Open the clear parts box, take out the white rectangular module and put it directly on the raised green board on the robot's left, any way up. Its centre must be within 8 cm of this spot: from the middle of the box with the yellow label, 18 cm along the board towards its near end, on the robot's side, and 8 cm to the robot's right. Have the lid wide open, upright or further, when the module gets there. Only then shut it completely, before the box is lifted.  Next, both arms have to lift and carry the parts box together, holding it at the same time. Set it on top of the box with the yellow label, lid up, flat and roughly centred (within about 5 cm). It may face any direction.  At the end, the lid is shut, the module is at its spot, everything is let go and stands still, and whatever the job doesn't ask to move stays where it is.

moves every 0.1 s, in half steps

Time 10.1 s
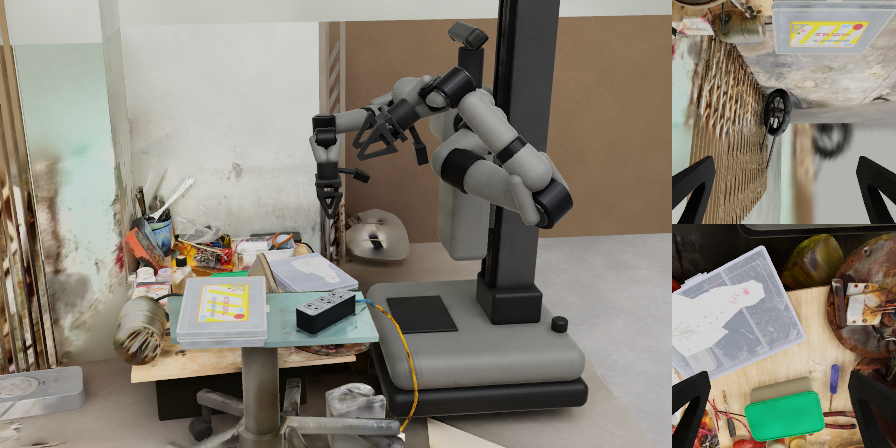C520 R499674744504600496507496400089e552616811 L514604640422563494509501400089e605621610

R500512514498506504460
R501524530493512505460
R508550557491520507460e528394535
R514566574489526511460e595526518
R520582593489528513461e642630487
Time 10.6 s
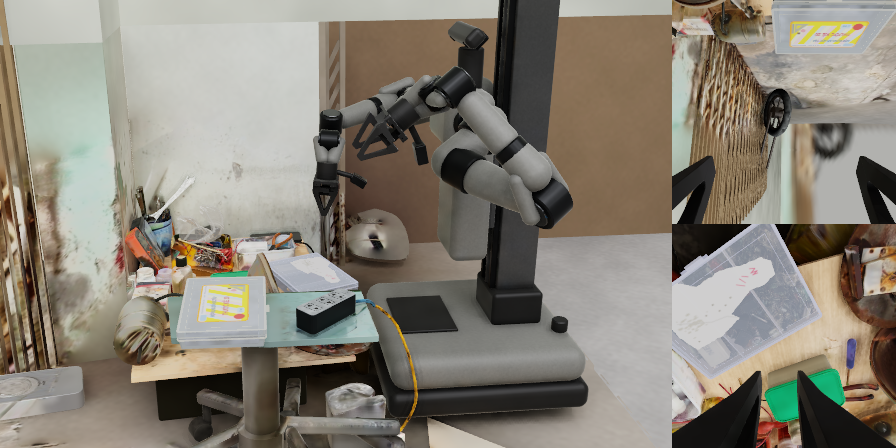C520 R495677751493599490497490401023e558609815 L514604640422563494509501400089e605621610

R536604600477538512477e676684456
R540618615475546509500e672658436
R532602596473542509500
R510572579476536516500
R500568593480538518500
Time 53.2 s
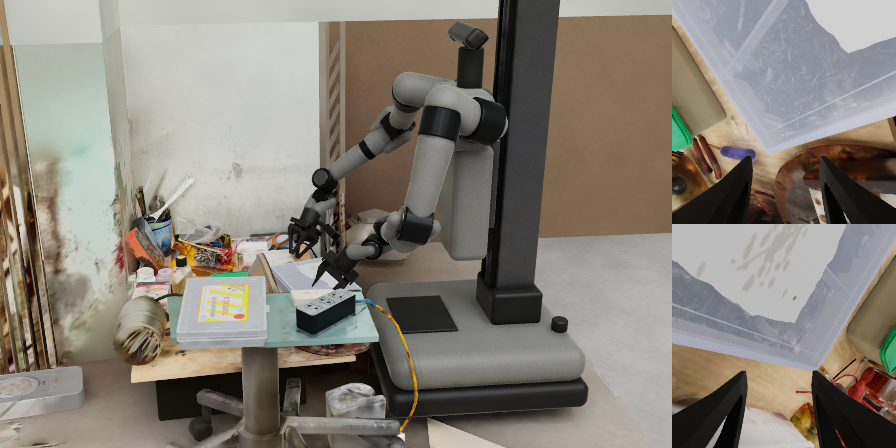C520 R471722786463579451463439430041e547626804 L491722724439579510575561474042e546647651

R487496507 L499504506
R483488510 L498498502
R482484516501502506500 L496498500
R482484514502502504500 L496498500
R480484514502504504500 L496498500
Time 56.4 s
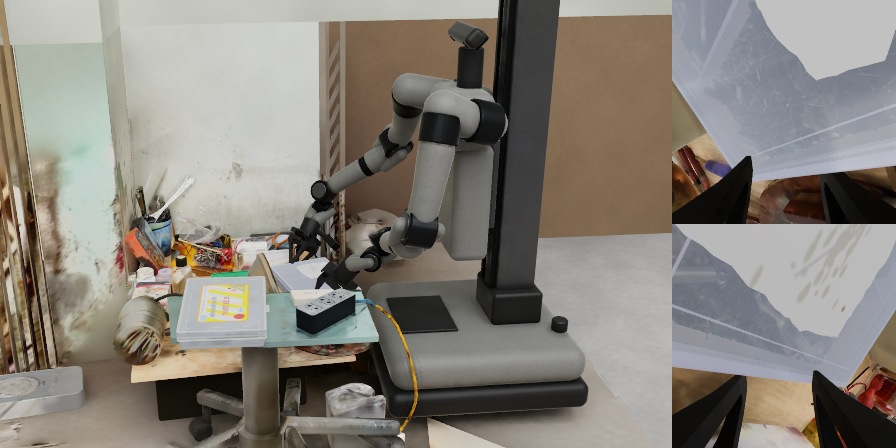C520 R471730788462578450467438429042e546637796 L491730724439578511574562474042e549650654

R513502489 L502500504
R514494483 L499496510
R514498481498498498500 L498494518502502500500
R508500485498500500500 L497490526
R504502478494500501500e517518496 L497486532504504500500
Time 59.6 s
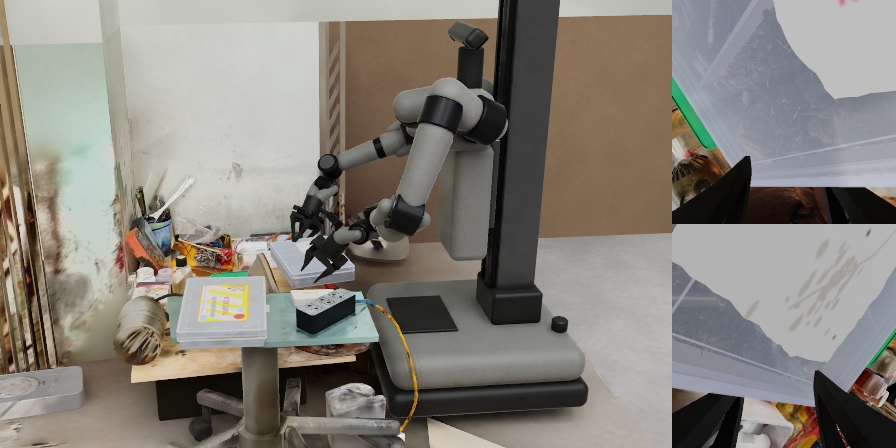C520 R473709785464580453464441428044e561630808 L484708724441580514574560469043e539638647

R464362424481490504500 L466342551513514509500
R462356422481490504500 L465336545513514509500
R460354419481490506500 L467338541511516509500
R460354405481488506500 L463340524511514511500
R459350391483488508500 L463342510513514511500
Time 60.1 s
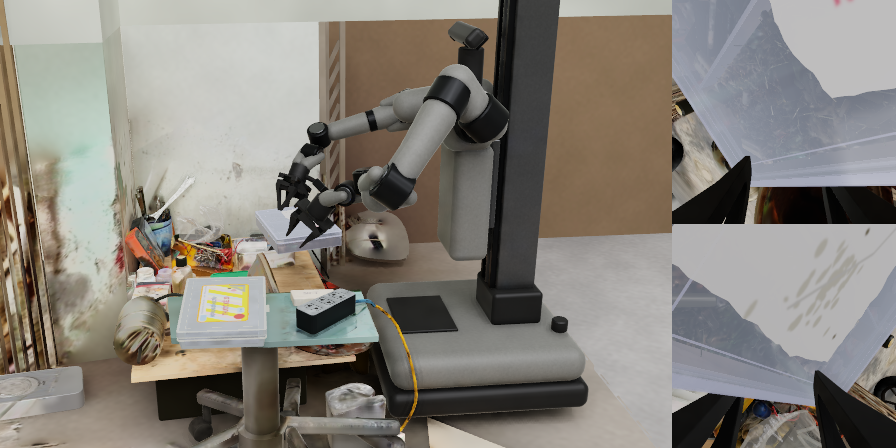C520 R463682778465580452463441428044e558616813 L475681717442580514574559469043e534620636

R470366368483488508500 L471362487511514511500
R484384351483488506500e484484498 L481380470509516509500
R498406333481488504500 L491406453509516507500
R503418323479488506500 L492418443509514509500
R510428316479486506500 L497434437509514511500
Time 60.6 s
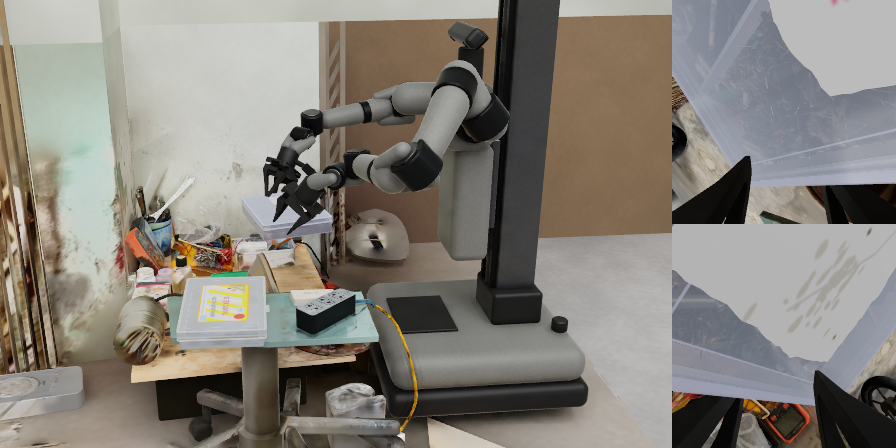C520 R458667753464581453463441428044e553614812 L469665692442580514574559468043e545603618

R510428316481486508500 L499440438511516511500
R508428314481486510500 L498446439511516509500
R508428316481486508500 L498452443511514507500
R503428317481488508500 L496458447511514507500e553438477
R499426317481488510500 L489460451511516509500e544444487
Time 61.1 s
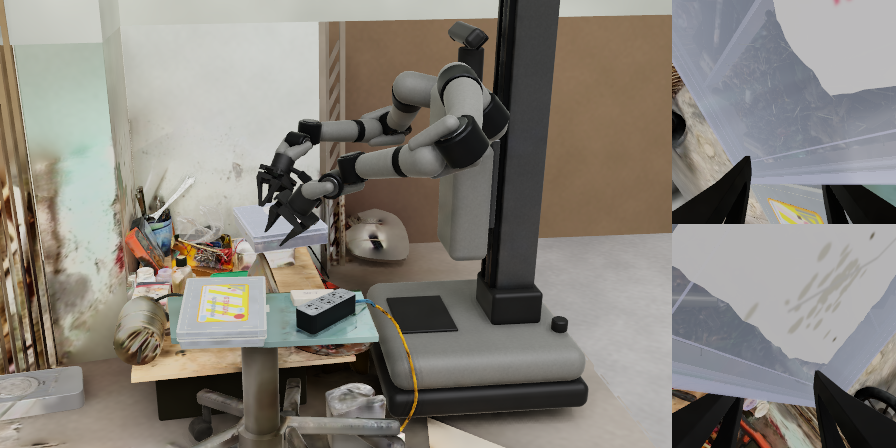C520 R457663721465581453463442428044e544627801 L467660660441579514573560468043e563589606

R497426319479486510500 L483460454511514509500
R493428324479484510500 L480464462513514507500
R488432328479486508500 L479472470513514505500
R488436328481486508500 L477480471513514505500
R486436328481486508500 L471484475515514506500
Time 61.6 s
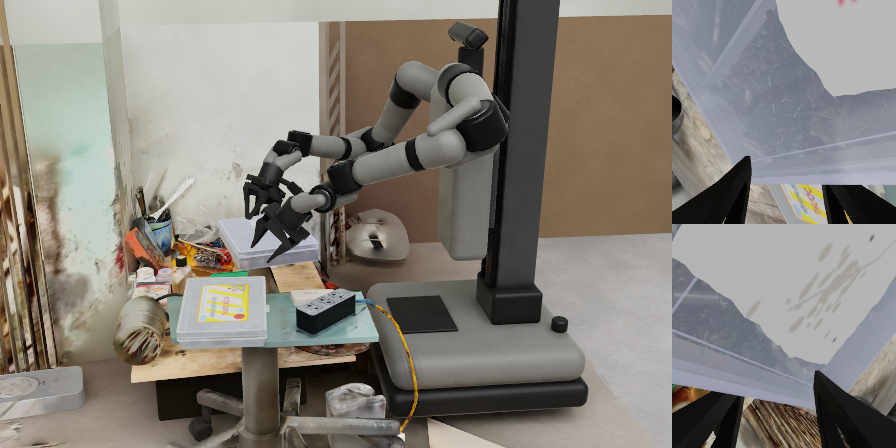C520 R452661690466580451466441427044e530635781 L462658630440579512573560469043e570582604

R486434326481484508500 L464484476515512506500
R486432326481484508500 L462486478515512506500
R489432324481486508500 L458488479515514508500
R489430324479486508500 L452490481515514508500
R491430320479484508500 L448492480515514508500
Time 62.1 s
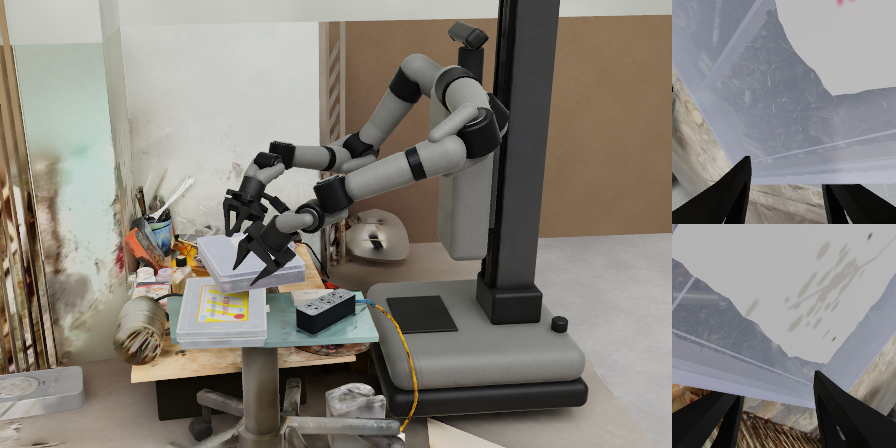C520 R443661661467580449467440427044e519633756 L456658601439579511574561471043e567586604

R494428328481484508500 L449492490515514508500
R502426333481484508500 L450494497513512507500
R507426356479484508500 L453494521513514507500
R511424375479484508500 L453494541515516508500
R511428395479486508500 L453496561515518510500
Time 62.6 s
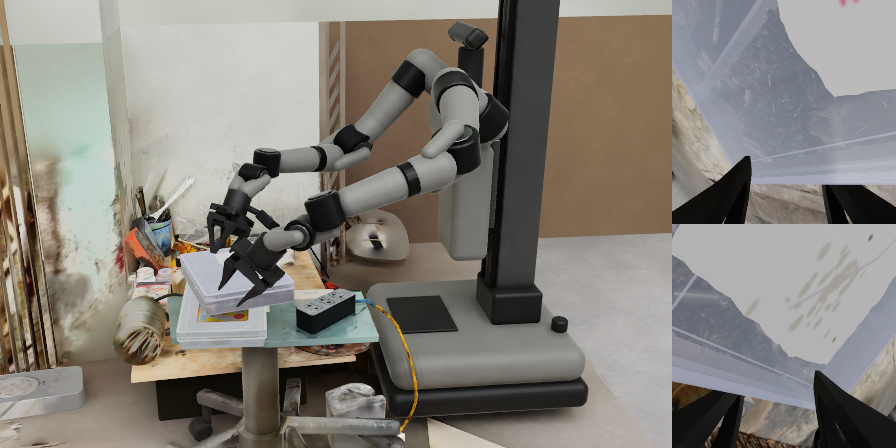C520 R439662641469580449470441425044e514623735 L453659581439579508575561473043e560594605

R517432401479488508500 L455500568515518510500
R522440412477488508500 L457508580515518510500
R521446418477488508500 L457512586515518510500
R522454428477488506500 L458518594517520510500
R523456432479490504500 L462520596517520510500
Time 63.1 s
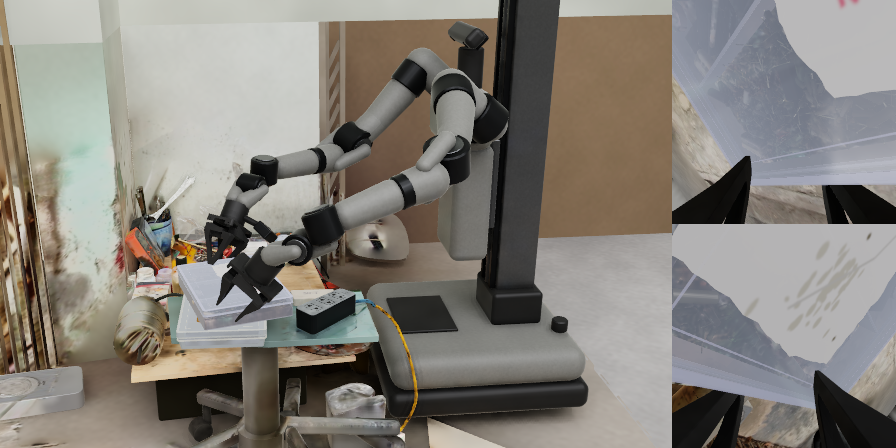C520 R438667638469580449470441425044e514621730 L453666578440580508576559473043e556598606

R523444432477490504500 L462506596517518510500
R524438430477490504500 L458490594517518512500
R523436432479490506500 L454480596517518512500
R523436432479488506500 L454480596515518512500
R523436432479488506500 L454480596515518512500
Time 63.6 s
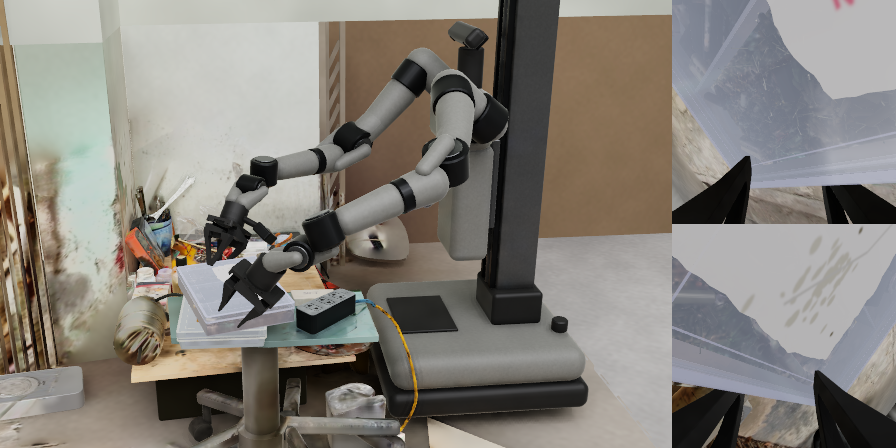C520 R438667637468580449470440425044e514621729 L453668578441580509576559473043e556600607

R525438432479488504500 L454480596515518512500
R525438434479488504500 L454478596515518512500
R525438432479488504500 L454478596515518512500
R519454452483492504500 L462482576513514511500
R511468469488494503500 L472488559511512509500
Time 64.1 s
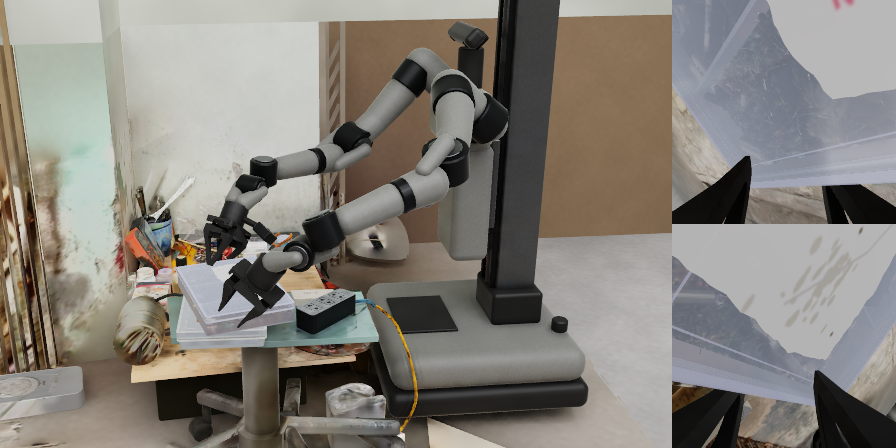C520 R438667637469580449470440425044e514620729 L453668578441580509576559473043e556600607

R502474484490496503500 L479486542507508507500
R494482499492500501500 L489488525506506505500
R489482509494502501500 L493482511504504504500
R484484518 L498482498
R488466517498502502520 L503464494502500504520
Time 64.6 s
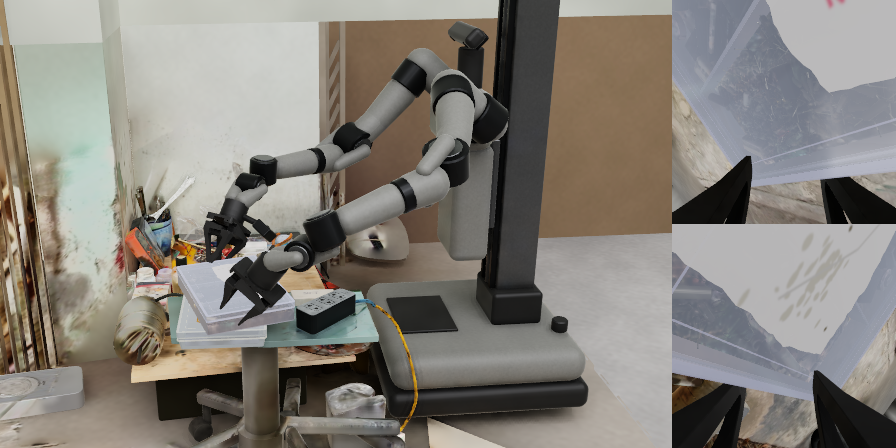C520 R437665639469579446471439427047e513622732 L454666579440579512575561473046e556599606

R492452517500502502520 L503448494500500504520
R504438521500502502539 L517436496498500502539
R513434526498502502529 L531432495498498500529
R530434537498502502516 L552434504496498500516
R547448547 L566436507
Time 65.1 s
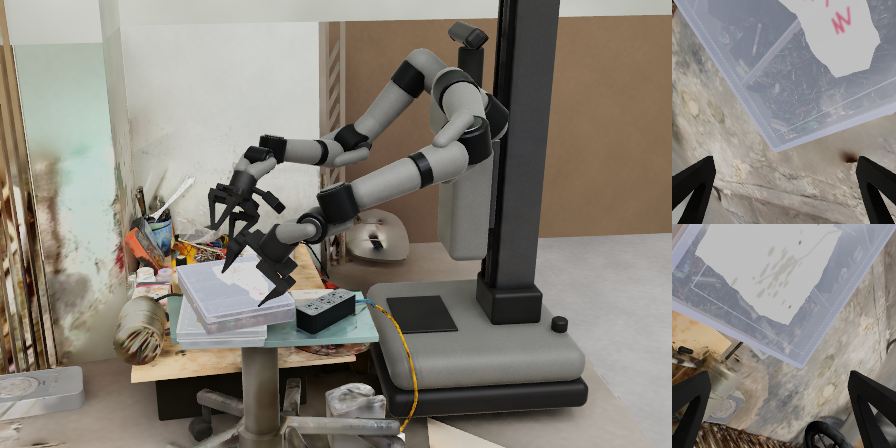C520 R442651643468578446472438427088e513625741 L459654582440579513574561473089e564589604

R538466540 L554448504
R521476532 L537458496
R506488519 L516476498
R499492508 L506492505
R494494503
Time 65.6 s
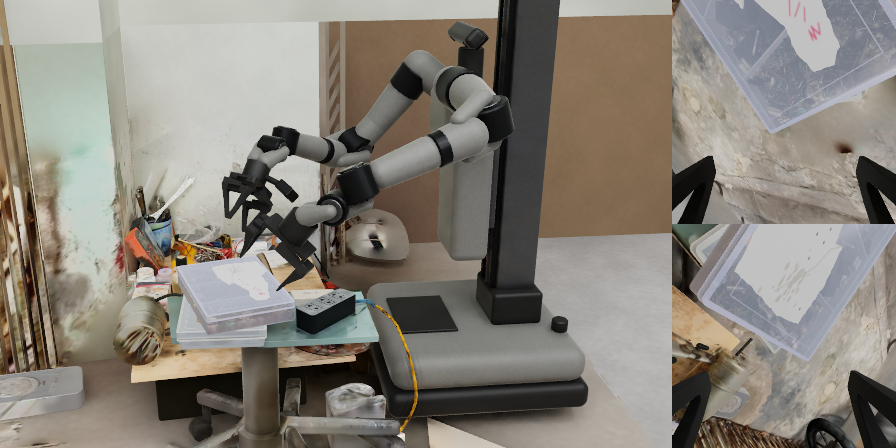C520 R449646648469578446472438427088e515628749 L468646582440579511574561472089e573579604

R493494505 L498498504
R493494505 L498498502
R494492503 L498498502
R494492503
R496494502
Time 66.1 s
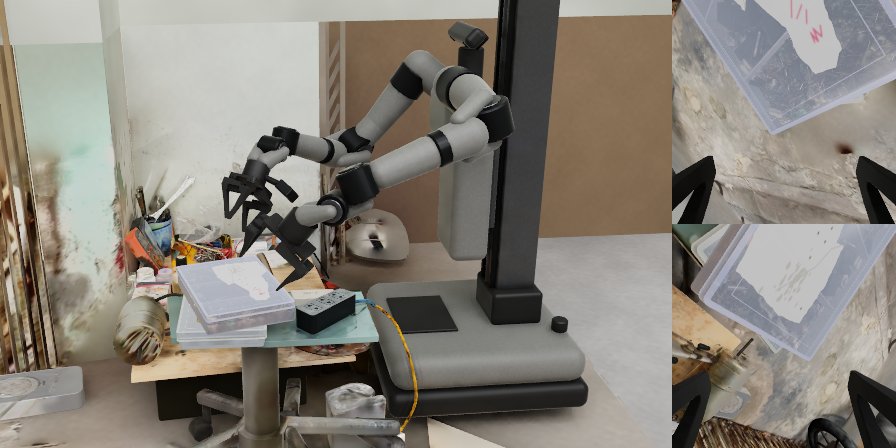C520 R449647648469578446471438427088e515628749 L468646582439579511574561473089e573579604

R498496502
hold
hold
hold
hold
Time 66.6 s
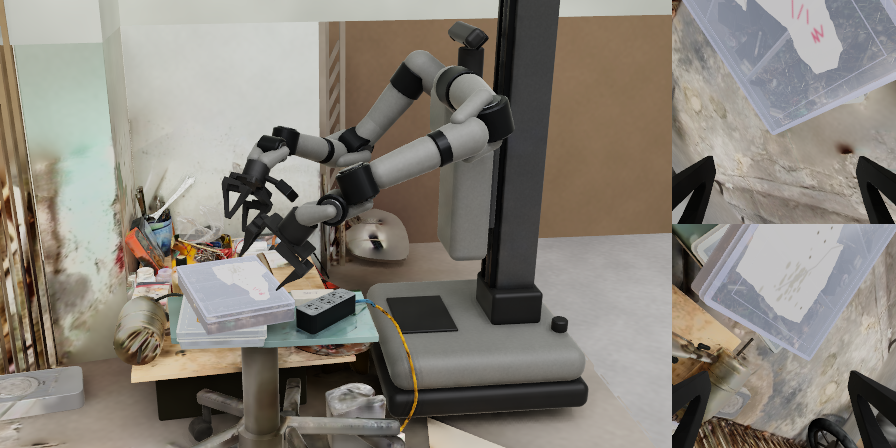C520 R449647649469578446471438427088e515628749 L468646582439579511574561473089e573579604

hold
hold
hold
hold
hold
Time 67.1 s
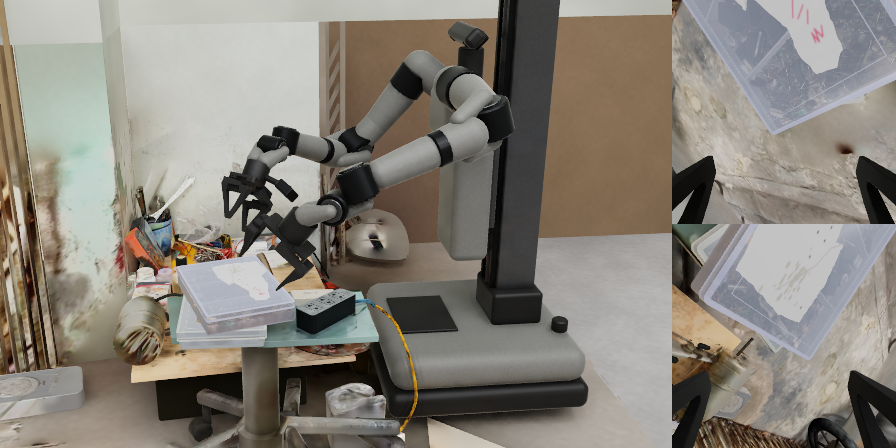C520 R449646649468578446471438427088e515628749 L468646582439578511574561473089e573579604

done
